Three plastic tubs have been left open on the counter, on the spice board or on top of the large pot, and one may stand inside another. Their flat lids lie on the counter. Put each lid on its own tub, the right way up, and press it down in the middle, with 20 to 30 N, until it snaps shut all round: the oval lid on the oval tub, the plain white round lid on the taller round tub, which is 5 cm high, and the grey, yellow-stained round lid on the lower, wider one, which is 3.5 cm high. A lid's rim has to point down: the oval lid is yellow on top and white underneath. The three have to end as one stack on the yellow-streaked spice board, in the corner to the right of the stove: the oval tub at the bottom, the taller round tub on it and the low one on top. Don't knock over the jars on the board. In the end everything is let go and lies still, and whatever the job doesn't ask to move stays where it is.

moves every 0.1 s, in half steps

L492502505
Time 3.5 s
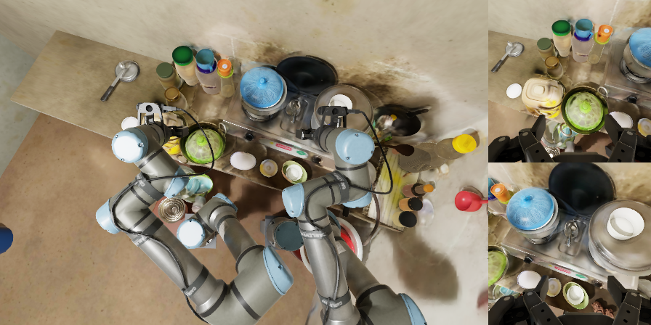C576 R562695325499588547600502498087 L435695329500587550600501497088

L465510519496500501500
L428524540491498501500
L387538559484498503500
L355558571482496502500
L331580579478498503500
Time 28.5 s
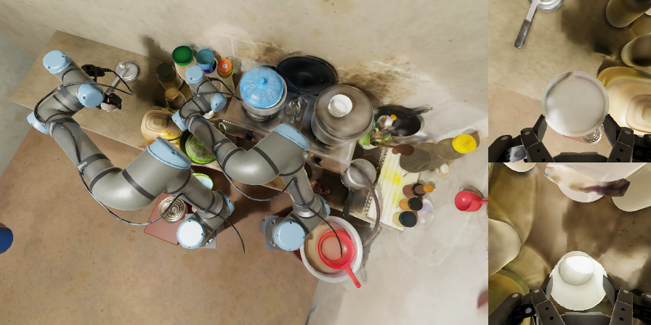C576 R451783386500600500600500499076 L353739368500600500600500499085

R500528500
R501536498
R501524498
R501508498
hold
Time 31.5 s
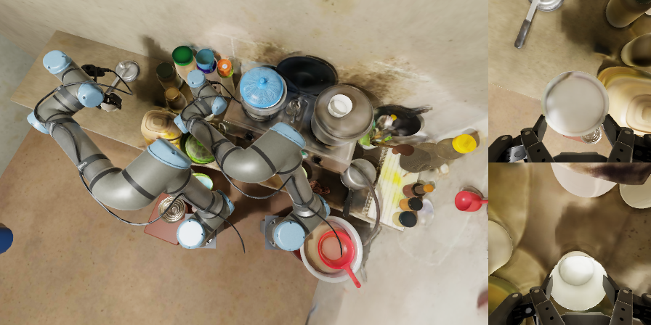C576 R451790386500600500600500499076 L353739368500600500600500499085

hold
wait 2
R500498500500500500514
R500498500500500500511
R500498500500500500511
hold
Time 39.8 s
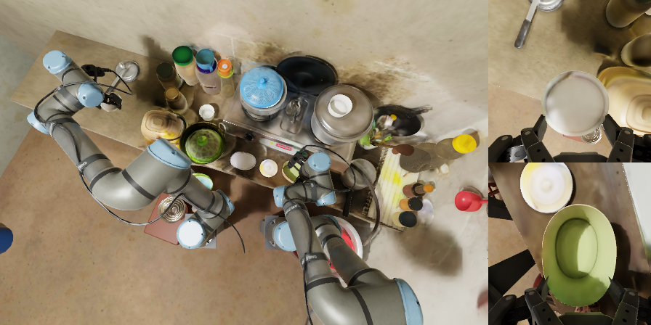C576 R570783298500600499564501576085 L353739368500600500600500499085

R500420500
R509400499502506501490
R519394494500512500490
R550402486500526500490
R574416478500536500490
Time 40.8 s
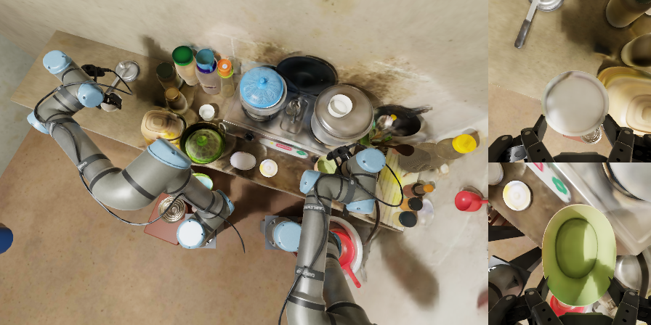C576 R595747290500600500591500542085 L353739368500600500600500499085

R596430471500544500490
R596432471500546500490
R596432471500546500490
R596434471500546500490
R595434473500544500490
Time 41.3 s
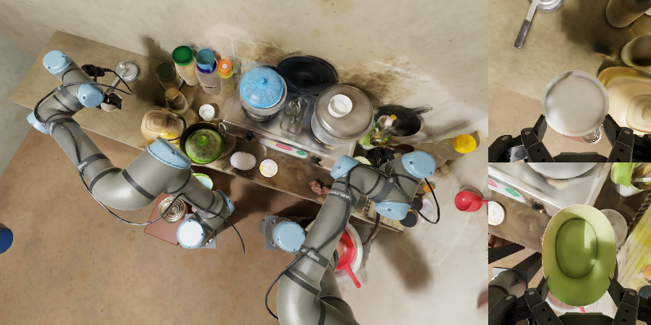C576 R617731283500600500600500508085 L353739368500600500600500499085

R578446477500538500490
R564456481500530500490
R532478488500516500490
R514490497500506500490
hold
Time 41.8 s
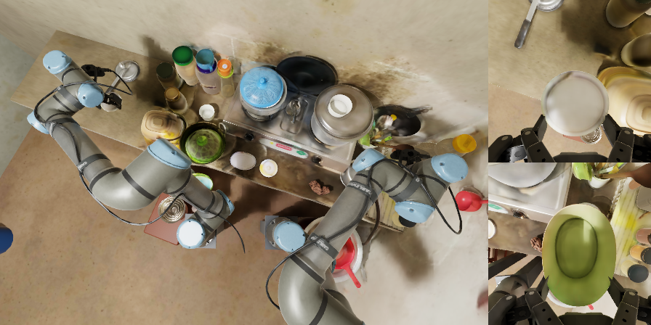C576 R630722280500600500599500487084 L353739368500600500600500499085

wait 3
R514510507500504500490
R552540521500510500490
R603584537500518500490
R647632540500526500490
R669668527500530500490
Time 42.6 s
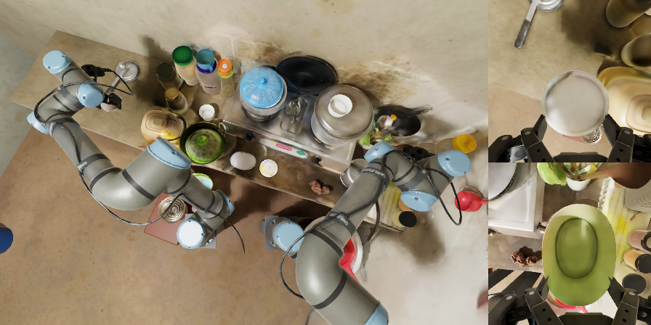C576 R645735286500600500598500478084 L353739368500600500600500499085

R671688504500532500490
R649688482499530502490
R616664472499526502490
R573610475500516500490
R532550488500506500490
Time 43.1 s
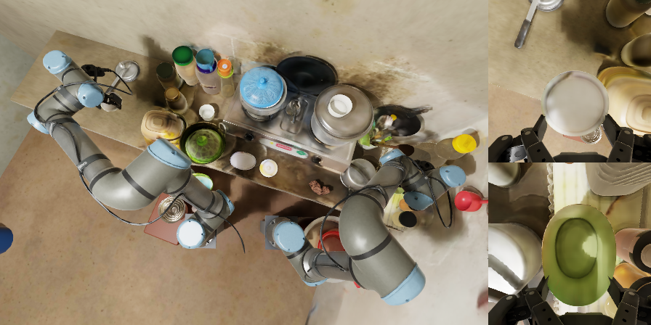C576 R677774283500600500591500458084 L353739368500600500600500499084

R508512495
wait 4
R498502499
R498504499
R498506499
R498506499
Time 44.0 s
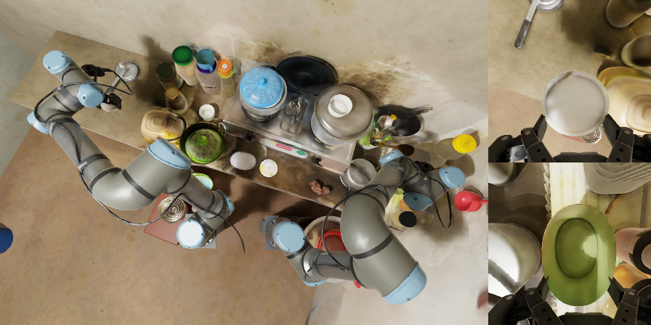C576 R678776283500600500591500457084 L353739368500600500600500499084

R496506499
R496506499
R496504499
R498504499
R498506499
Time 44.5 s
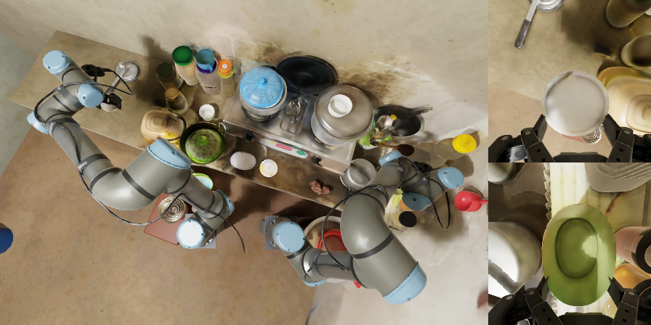C576 R677777282500600500591500457084 L353739368500600500600500499084

R500506500
R498508499
R498506499
R498506499
R500506500
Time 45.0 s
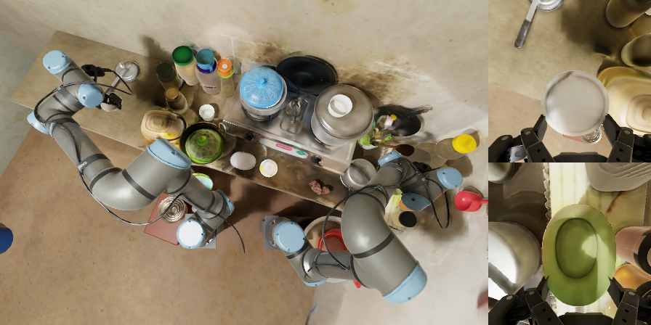C576 R677778282500600500591500457084 L353739368500600500600500499084

R500508500
R500506500
R498506499
R498506499
R498506499
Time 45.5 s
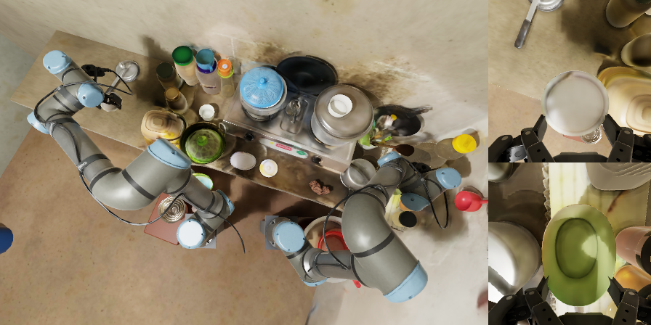C576 R677779282500600500591500457084 L353739368500600500600500499084

R498506499
R498506499
R498506499
R500506500
R500506500
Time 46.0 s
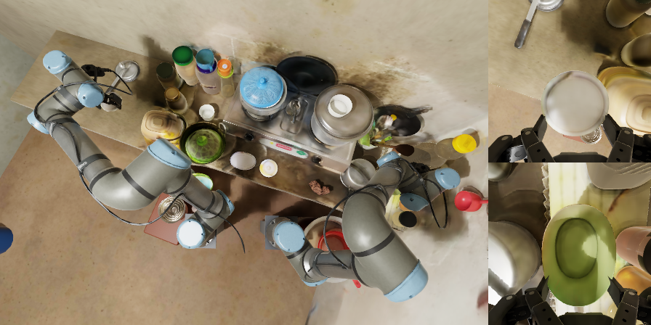C576 R677780282500600500591500457084 L353739368500600500600500499084

R500506500
R498504499
R498504499
R498504499
R500504500
R498506499
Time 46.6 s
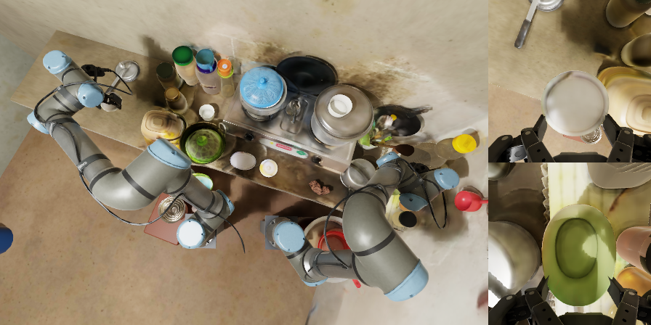C576 R677781282500600500591500457084 L353739368500600500600500499084

R498506499
R500500500
R500500500
hold
hold
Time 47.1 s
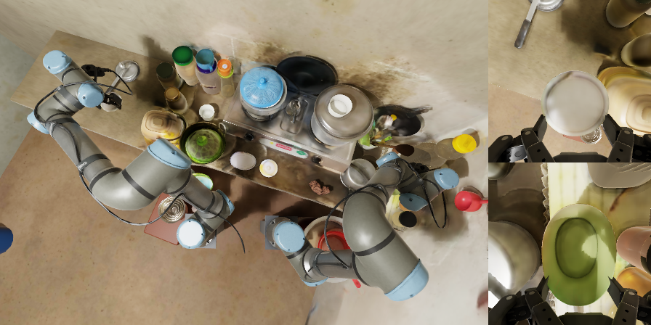C576 R677781282500600500591500457084 L353739368500600500600500499084

hold
R500500500500500500514
hold
hold
hold
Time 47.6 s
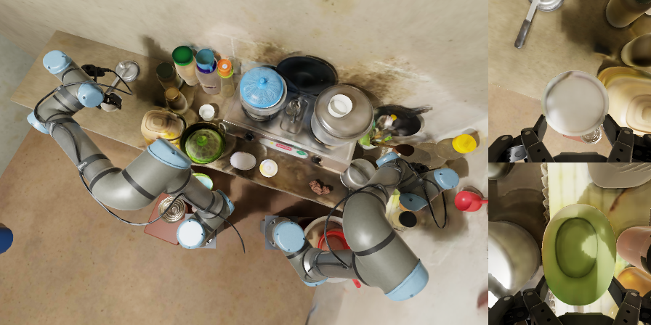C576 R677781282500600500591500457087 L353739368500600500600500499084

R498498495
R496494492
R496480492
R497468497
R487446500497504508500
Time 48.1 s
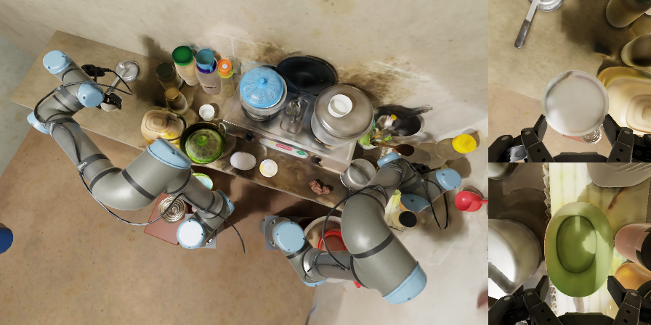C576 R677778281499600500590500457087 L353739368500600500600500499084

R476432502492508516500
R457414508488514528500
R443410509486516533500
R433406510485518537500
R431408509485518537500
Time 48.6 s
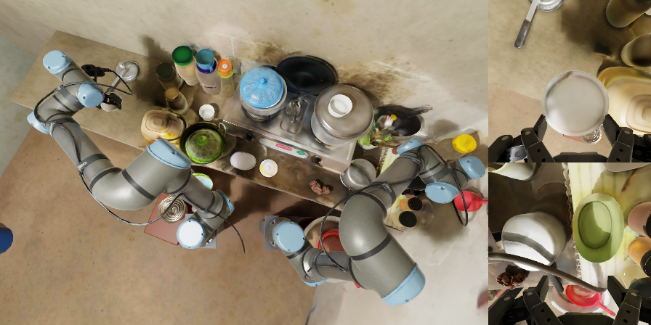C576 R665758282475596491583516446087 L353739368500600500600500499084

R430410511483518536500
R430412511483518536500
R430412511483516536500
R430412511484518539500
R430412511485518537500
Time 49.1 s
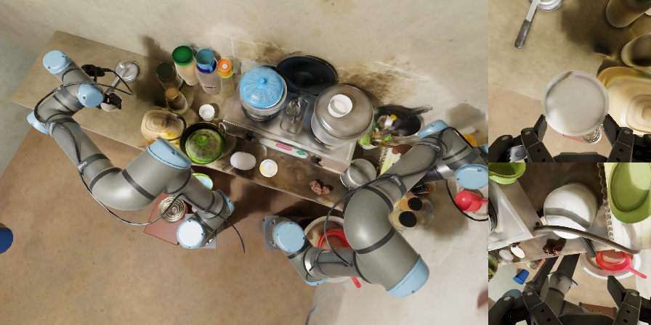C576 R649738285446582484567531432087 L353739368500600500600500499084

R430412511485518537500
R439426510487514531500
R452442508489512526500
R475470506493506512500
R490488503
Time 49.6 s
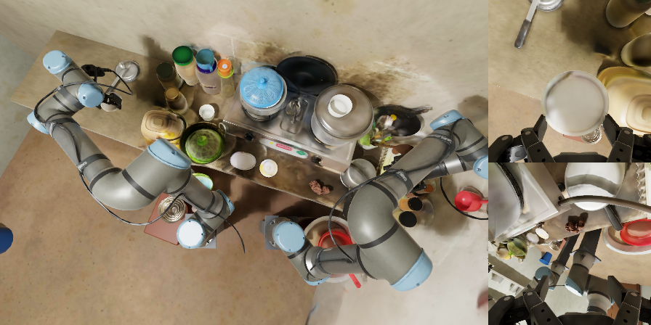C576 R638724286429569484553536423087 L353739368500600500600500499084

hold
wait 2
R487504495497502508500
R452516487492506529500
R409524476481516557500
R378522473471526581500
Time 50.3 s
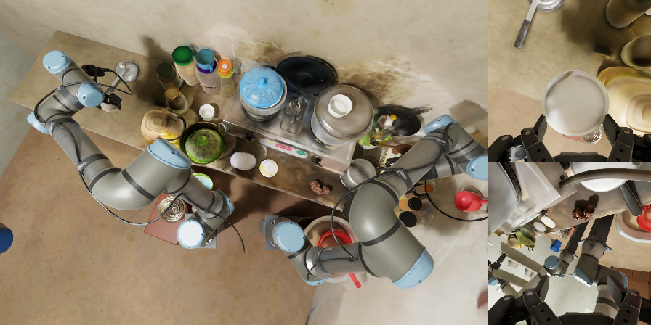C576 R630726284418555483544540420087 L353739368500600500600500499084

R371504479463536595500
R383488494458544598500
R411478510454548592500
R441480523452544580500
R467488526460534562500
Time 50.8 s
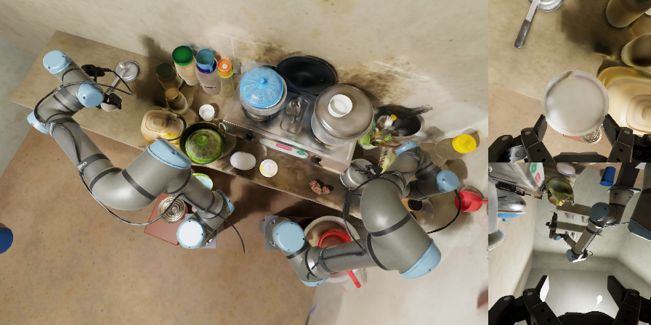C576 R605724284403479512484517403087 L353739368500600500600500499084

R484494520473522539500
R495498509488510517500
R499500502496504505500
hold
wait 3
L524502511
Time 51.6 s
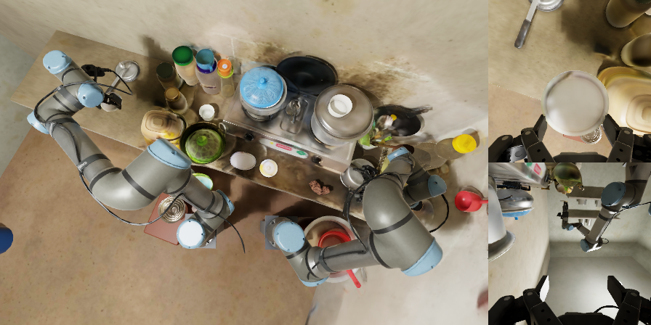C576 R604724286408468521475506403087 L353740369500600500600500499084

L593510536
L693522561
L784532567
L702522541
L728524521
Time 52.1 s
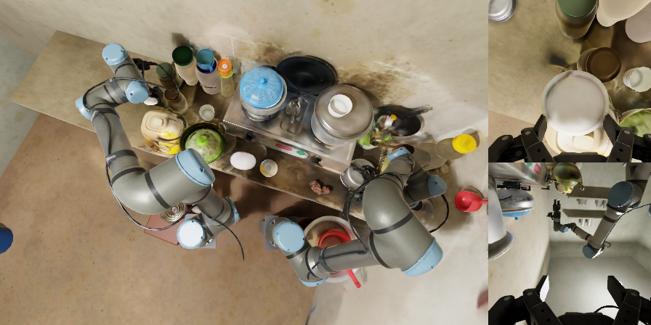C576 R604724286408468522475506403087 L396745379500600500600500499084

L767532497
L736528494
L711528470
L709532450
L745536429
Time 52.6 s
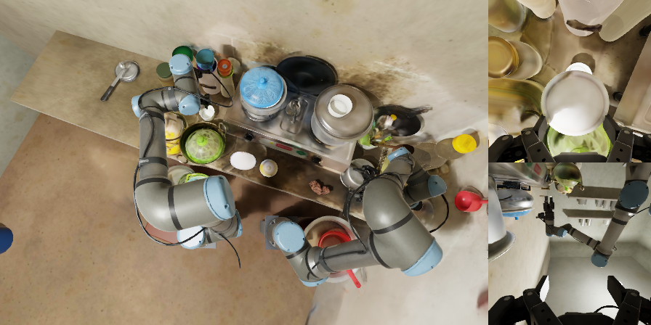C576 R604724286408468522475506403087 L451752373500600500600500499084

L648522445
L563510472
L515502493
hold
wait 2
L482534521
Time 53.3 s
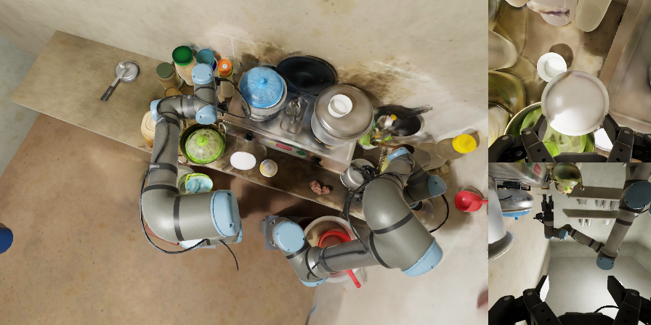C576 R604724286408468522475506403087 L465755368500600500600500499084

L445612559
L409686582
L417676564
L454598528
L488528504
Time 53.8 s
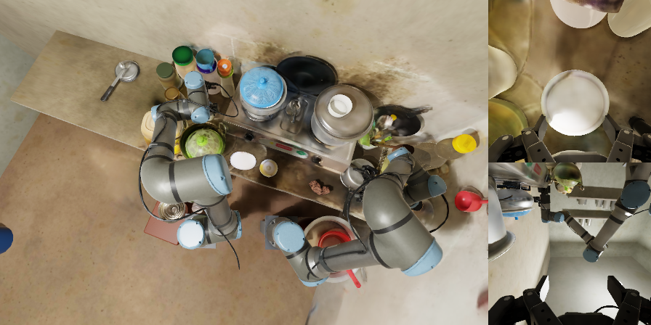C576 R604724286408468522475506403087 L451783380500600500600500499084

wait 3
L498504499
L500506500
L500508500
L500508500
L500508500
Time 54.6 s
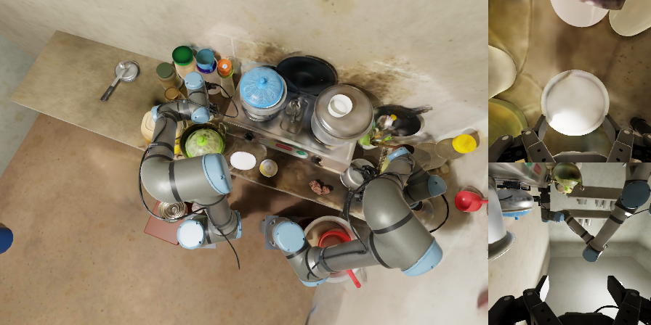C576 R604724286408468522475506403087 L451784380500600500600500499084

L500506500
L500506500
L500506500
L500508500
L500506500
